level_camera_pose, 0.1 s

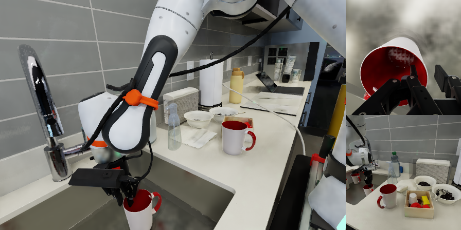R -166 428 405, 11 99 -2, -96 11 24, 33. Camera 519, -1 33 94, 100 4 0
R458607351511599498404511524033

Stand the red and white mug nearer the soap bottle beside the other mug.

R459606351511599498404511524032
